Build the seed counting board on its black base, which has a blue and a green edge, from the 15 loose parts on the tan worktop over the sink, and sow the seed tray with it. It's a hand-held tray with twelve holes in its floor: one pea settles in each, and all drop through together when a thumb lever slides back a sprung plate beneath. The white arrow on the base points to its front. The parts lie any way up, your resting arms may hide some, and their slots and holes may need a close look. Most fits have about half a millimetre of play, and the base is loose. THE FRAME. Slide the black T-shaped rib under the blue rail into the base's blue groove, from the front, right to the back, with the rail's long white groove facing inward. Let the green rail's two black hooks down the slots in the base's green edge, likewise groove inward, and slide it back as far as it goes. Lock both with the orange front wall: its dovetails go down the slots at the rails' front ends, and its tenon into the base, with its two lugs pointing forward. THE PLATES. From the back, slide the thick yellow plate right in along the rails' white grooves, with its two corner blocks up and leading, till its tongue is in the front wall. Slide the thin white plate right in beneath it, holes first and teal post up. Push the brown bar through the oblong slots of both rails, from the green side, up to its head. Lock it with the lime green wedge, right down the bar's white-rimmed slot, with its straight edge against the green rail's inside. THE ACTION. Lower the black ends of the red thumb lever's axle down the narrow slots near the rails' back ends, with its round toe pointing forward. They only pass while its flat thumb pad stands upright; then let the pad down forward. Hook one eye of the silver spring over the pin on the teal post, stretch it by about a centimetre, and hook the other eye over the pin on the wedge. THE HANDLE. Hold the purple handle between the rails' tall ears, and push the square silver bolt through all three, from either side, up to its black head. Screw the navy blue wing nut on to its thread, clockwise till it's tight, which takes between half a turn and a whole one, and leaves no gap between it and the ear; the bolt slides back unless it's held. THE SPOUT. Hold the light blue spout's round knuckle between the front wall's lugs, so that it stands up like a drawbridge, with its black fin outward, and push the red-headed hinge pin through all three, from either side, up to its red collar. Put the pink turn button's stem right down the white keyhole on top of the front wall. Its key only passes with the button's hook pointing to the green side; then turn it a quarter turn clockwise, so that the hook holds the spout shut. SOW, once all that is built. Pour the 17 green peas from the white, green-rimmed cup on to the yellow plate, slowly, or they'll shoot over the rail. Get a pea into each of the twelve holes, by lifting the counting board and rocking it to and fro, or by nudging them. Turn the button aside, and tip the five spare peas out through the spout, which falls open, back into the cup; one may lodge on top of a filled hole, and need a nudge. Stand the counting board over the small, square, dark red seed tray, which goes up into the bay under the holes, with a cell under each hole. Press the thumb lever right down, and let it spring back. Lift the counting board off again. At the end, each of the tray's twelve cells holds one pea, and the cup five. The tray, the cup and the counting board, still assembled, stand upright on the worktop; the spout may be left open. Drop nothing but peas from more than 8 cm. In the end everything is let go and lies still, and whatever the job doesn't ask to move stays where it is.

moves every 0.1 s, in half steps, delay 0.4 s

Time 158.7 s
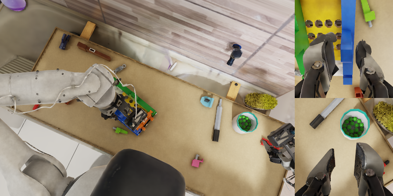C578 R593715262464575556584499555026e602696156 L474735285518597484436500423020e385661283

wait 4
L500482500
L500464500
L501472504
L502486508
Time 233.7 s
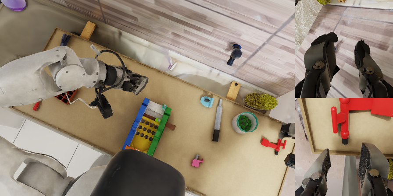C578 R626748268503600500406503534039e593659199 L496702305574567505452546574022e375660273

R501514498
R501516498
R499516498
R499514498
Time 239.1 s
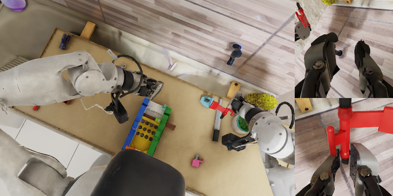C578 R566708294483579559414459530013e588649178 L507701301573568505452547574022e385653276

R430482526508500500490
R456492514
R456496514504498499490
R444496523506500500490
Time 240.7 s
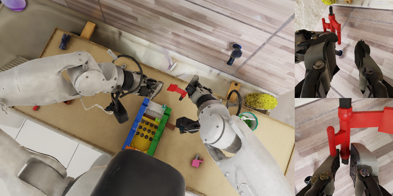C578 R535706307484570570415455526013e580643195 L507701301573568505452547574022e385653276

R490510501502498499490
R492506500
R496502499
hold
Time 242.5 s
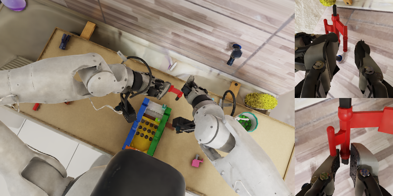C578 R532709308484569570414455525013e580643197 L514707302574568505452547574022e391651280

L508506498
L506504498
hold
L500500500499502498477
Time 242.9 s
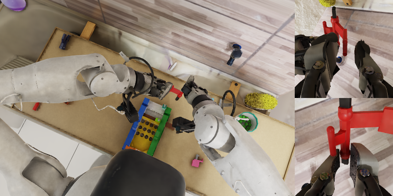C578 R532709308484569570414455525013e580643197 L515708302574568505452547574022e392651281

L500500500499502498477
L498500501500500500488
L500500500500500500494
L500500500500500500494
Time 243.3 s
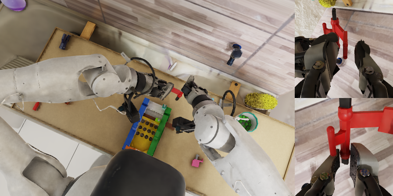C578 R532709308484569570414455525013e580643197 L516709302574568504453547574017e393651281

L498500501500500500494
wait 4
R500502500500500500518
R500502500500500500518
R502500499500500500514
R502500501
hold
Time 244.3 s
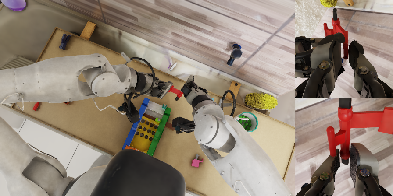C578 R532709308483569570414455524014e580643197 L516709302574567504453547575006e393651281

hold
hold
R504478480
R510458457
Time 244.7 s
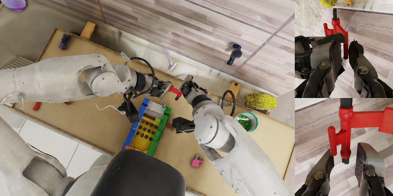C578 R532709308483569570414455524029e580643196 L516709302574567504453547574006e393651281

R530448461498508501500
R549452475497516503500
R553452482497518503500
R559466480495520506500 L498502499504508505494
R567480479495522506500 L494504495507516510494
R571490480494524506500 L496504499508518512494
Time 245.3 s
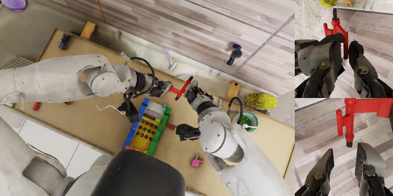C578 R536702301486571569415455528029e581643188 L516709302574567504453547575006e393651281

R543492489497514505500 L498502501504510507494
R541496485498514507500e489492472 L496502501506510506494
R557500476496522507500e487490464 L493506498507518510494
R567498473495524506500 L494506500508518512494
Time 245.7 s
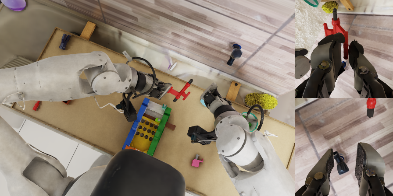C578 R549697297493573568422454543029e582643180 L515710301571571500457543580006e394650281

R562500470495524510500 L494506500508518512494
R563504466494526514500e491498463 L493508498510522512494
R556502472497522511500e481490466 L494506500509518510494
R557502468497524511500 L493506498508518512494
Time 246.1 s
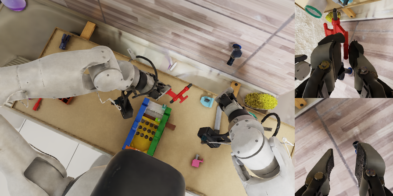C578 R560697293499575566431451554029e582643175 L514710300566575496464536586006e397649281

R557506461494526514500 L493508496509522514494
R545506469495520512500e482492474 L496506499507518510494
R543506470498522515500e472486471 L495508497508518512494
R554510456497528518500 L493510496511524515494
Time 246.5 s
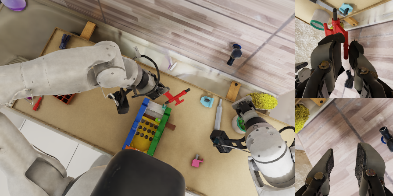C578 R572698286503578563446448566029e581643168 L512712299558581492474527593006e400647281

R540508467497520511500 L495508497507518510494
R532512467498518515500e478492477 L493510498507518510494
R537518457497524524500e471488473 L491514497511524515494
R543526449496530526500 L492514494512528517494
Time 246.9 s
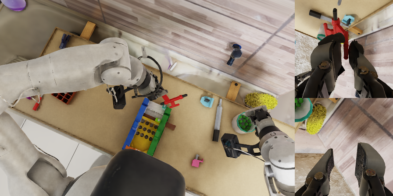C578 R582700279504580560464445576029e578643162 L510713298548587490487519597006e405645281

R537530451498528526500 L491514497512528517494
R525544459497522524500 L491516497512526517494e534486494
R513550469498516521500e486494490 L493514496509522514494e531488492
R507546477499512517500e482488497 L494512500508516512494
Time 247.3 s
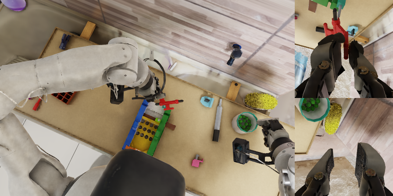C578 R589704271502582558485443581029e576643157 L508715297538592489502511599006e410643281

R509528481498508507500 L496506501504508507494
R502510493 L493512498507516508494
L489520497511526515494
Re484484509 L492526494509522514494
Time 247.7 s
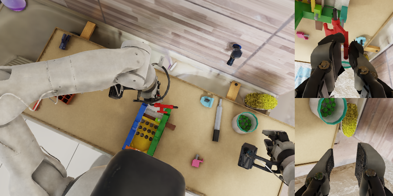C578 R593712264496582557507443582029e575644153 L506718296525596490519505598006e416641281

Re480480510 L497522497504512507494
R501502498 L497520497501508504494
L497518497501506504494
L497516497501506504494
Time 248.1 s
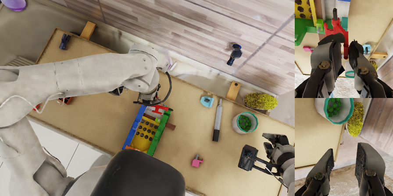C578 R594715262496582557510444582029e574643153 L504721296516599494531501595006e420640280

L498514499501506504494
Re484486509 L498514499501504504494
Re484486509 L498512499501504504494
R503502497 L497512497501504504494
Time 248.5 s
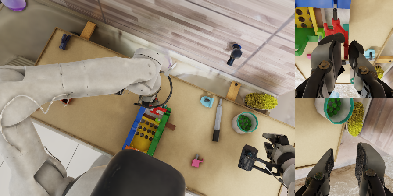C578 R594715262496582556510444582029e572642154 L503724296512599495537500593006e422641281

L499508498
L499504498
hold
hold
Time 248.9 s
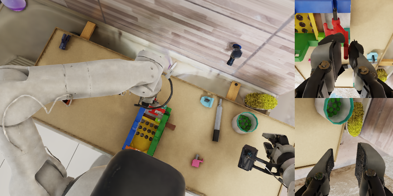C578 R594715262496582556510444582029e570640155 L503726296510599496540499592006e423641281

hold
hold
hold
hold
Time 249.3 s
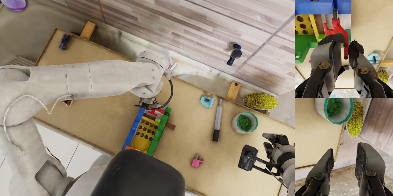C578 R594715262496582557510444582029e570640155 L503727296509600497540499591006e424641281

hold
L502504499
L504506499501502502494
L502504499
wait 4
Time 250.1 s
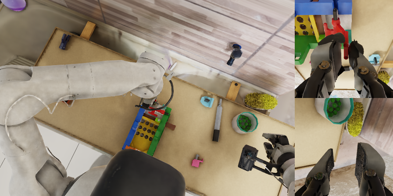C578 R594715262496582557510444582029e570640155 L503727296508600496541500591006e424641281

L500500500501502502494
hold
hold
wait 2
L500502500
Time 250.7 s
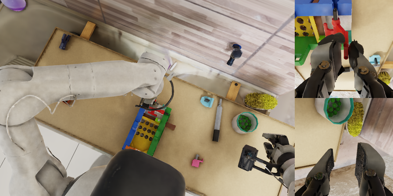C578 R594715262496582557510444582029e570640155 L503728296507600497542500591006e425641281

L500504500
L500506500
L500506500
L496506501
L494508502
L498508501501498504494
L500508500502498508494
L502508499505500509494
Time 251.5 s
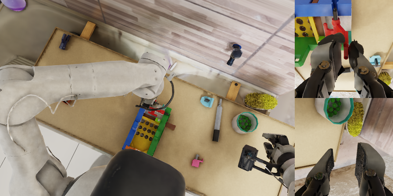C578 R594715262496582557510444582029e570640155 L503728296507600497542500591006e425641281

L504508499505500509494
L501506498502500508494
hold
hold
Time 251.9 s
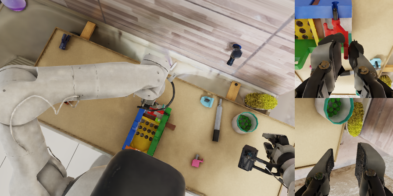C578 R594715262496582557510444582029e570640155 L503729296504600498542500591006e427641281

hold
hold
L498506501500500500509
L500510500
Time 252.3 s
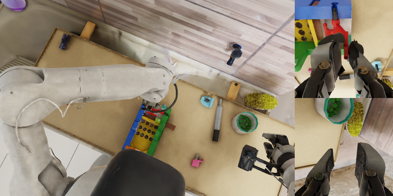C578 R594715262496582557510444582029e570640155 L504730296501600500542500591006e430641281

L499510498
L500510500
L502510499
L502510499502500501500
L502504499
hold
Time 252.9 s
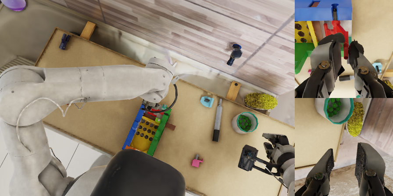C578 R594715262496582557510444582029e570640155 L503732296501600500542500591006e430641281

hold
hold
hold
L500498500
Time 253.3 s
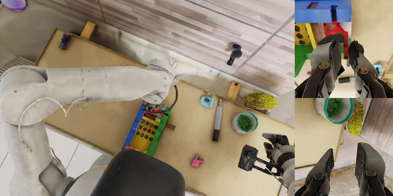C578 R594715262496582557510444582029e570640155 L504733296500600501542499591006e431641281

L496496493515500493500
L494494487529500487500
L490492480531502486500
L490494482527502487500
L493496485522502491500
L495498491511502496500e498480473
L496498493509500495500e499480471
L496498495515500493500
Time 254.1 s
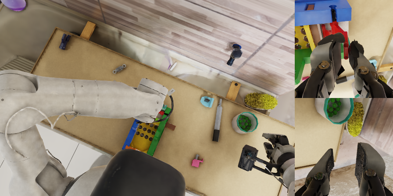C578 R594715262496582557510444582029e570640155 L503732294508598520540479589006e427637276

L495498491519500494500
L495500491517500493500
L496498493511502495500
L497498497e505486475
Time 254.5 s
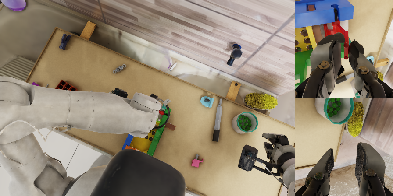C578 R594715262496582557510444582029e570640155 L502732292513595530539468586006e425633271

Le506488479
hold
hold
hold
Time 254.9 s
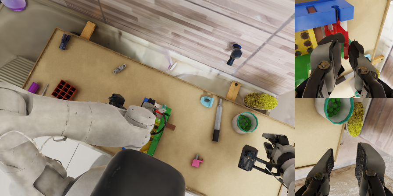C578 R594715262496582557510444582029e570640155 L501732290517591538537458583006e425631268

hold
L500500500500500500518
L500500500500500500518
L500500500500500500512
hold
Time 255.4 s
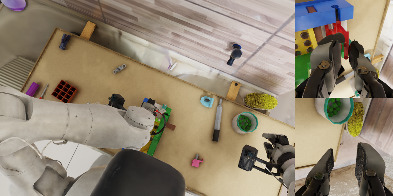C578 R594715262496582557510444582029e570640155 L501732290517591539537458582006e425629265

hold
hold
hold
L496472489
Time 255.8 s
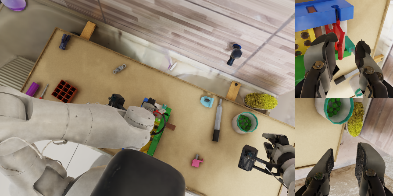C578 R594715262496582557510444582029e570640155 L501732290517591539538458582023e425629265

L490446476
L480452504497488497517
L468476533491474497517e471500494
L463500551485466498510e481506508
L464508559485466498500
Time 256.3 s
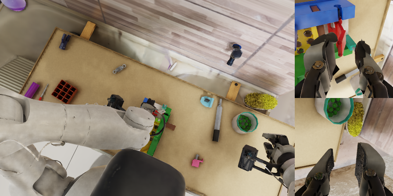C578 R594715262496582557510444582029e570640155 L500729289516591538537458583023e423629264

L462518560485466498500
L464522559485466498500
L464524559483464499500
L464524561483464499500
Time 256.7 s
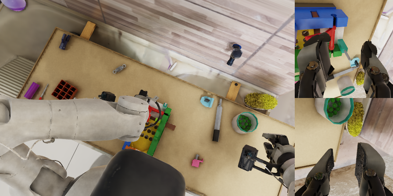C578 R594715262496582557510444582029e570640155 L494725295511593534521465591039e418629263

L478516538491480499500
L478518536491480499500
L470524547487472498500
L476518539491480499500
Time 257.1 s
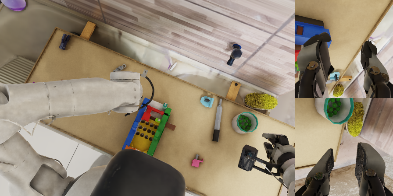C578 R594715262496582557510444582029e570640155 L487729307505597525498475597039e416632269

L478520538491480499500e507512517
L473526548487472500500e510518524
L476522539490478501500
L479524534489480499500
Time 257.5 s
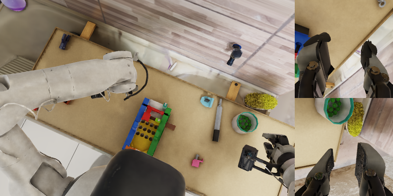C578 R594715262496582557510444582029e570640155 L482733315503598518481483597039e415636274

L477526541489478499500
L474526539492478500500
L482526529494484500500
L486526523494488500500
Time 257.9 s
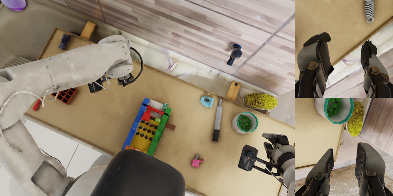C578 R594715262496582557510444582029e570640155 L477737322501599511466490594039e416639278

L489524518494490500500
L491518513496492499500
L491514511496494499500
L492512509498494501500
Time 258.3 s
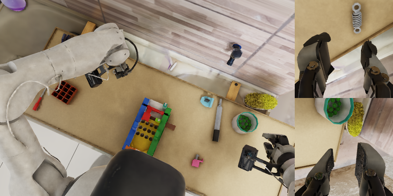C578 R594715262496582557510444582029e570640155 L474741329501600506455495589039e417643282

L494512508498494501500
L495510506
L495510506498496501500
L496510507
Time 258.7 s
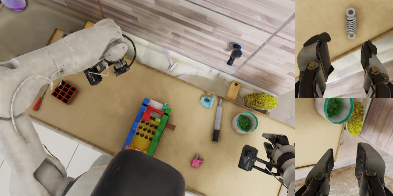C578 R594715262496582557510444582029e570640155 L472744332501600503450498587039e417645285

L496508507498496501500
L497506503
hold
hold
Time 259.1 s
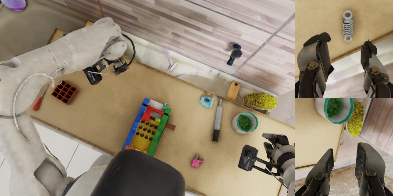C578 R594715262496582557510444582029e570640155 L471746333501600502448499585039e418647286

hold
L499520498
L499534498
L497536497498498501500
L498530499
L500518500
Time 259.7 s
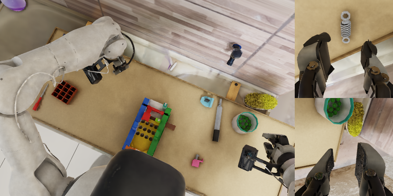C578 R594715262496582557510444582029e570640155 L471747334501600501446500584039e418648287

L500514500
L501514502
L498516501
L500512500
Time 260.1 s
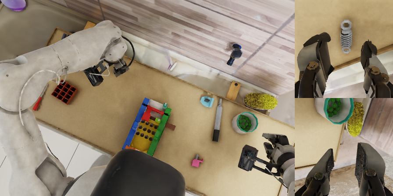C578 R594715262496582557510444582029e570640155 L471753333501600500446500584039e419650288

L500512500
L500510500
L500510500
L500510500
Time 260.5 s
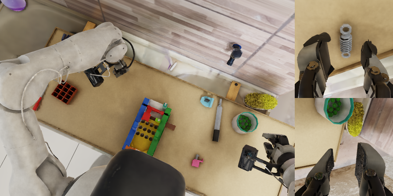C578 R594715262496582557510444582029e570640155 L471756334501600500446500584039e419651289

L500506500
hold
L500502500502500499460
L501502502502500499460
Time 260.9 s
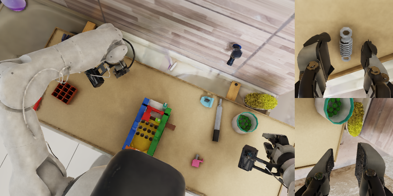C578 R594715262496582557510444582029e570640155 L471758334501600500446500584039e420652290

L500500500500500500474
L501498502500500500484
L500500500500500500484
L500500500500500500484
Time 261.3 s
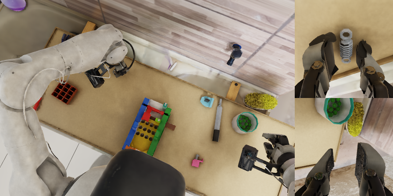C578 R594715262496582557510444582029e570640155 L471759333501600501446500584021e420652290

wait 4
L500482500
L500464500
L526440475499490498490
L547428450499482498490
L554438444502484499490
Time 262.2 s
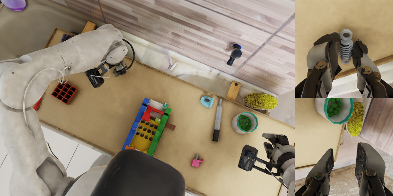C578 R594715262496582557510444582029e570640155 L470758334501600501445500584016e420651289

L545456450502486501490
L542464452501486502490
L528476468500492500490
L530478468502492499490
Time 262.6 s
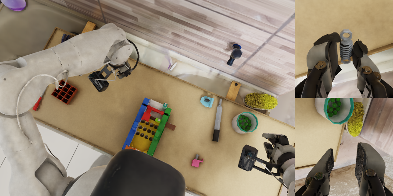C578 R594715262496582557510444582029e570640155 L476747327501600500438501578016e420646286

L537474457500486500490e524476476
L547468450500486500490
L529480470502490501490
L530482468502490499490
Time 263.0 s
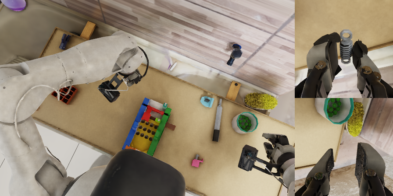C578 R594715262496582557510444582029e570640155 L484741319501600500431500572016e423642282

L537478457500486500490
L547472450500486500490
L532482467502492499490
L532484469502490499490
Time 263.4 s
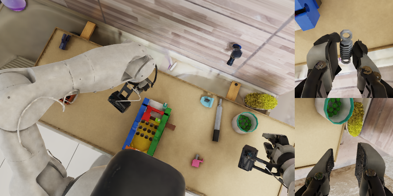C578 R594715262496582557510444582029e570640155 L491736310501600500424500565016e427638278

L538484455500484500490
L544482453502486499490
L532484467502490499490
L526494475502492499490e526490477
